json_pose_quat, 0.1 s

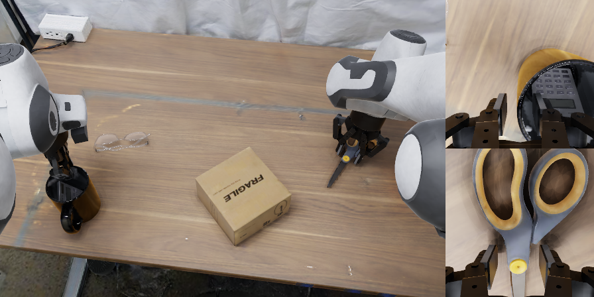R 628 -225 25, -18 10 -98, -49 -87 0, 37. L 462 416 107, 0 0 -100, -93 -37 0, 25. Camera 23 24 878, 56 6 -82, 11 -99 0
{"right": {"position": [0.628, -0.225, 0.025], "rotation": [0.028, -0.963, 0.250, 0.099], "gripper": 0.037}, "left": {"position": [0.462, 0.416, 0.107], "rotation": [0.001, 0.828, -0.561, -0.001], "gripper": 0.025}}

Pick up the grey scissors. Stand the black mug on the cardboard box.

{"right": {"gripper": 0.000}, "left": {"rotation": [0.001, 0.828, -0.561, -0.002], "gripper": 0.000}}
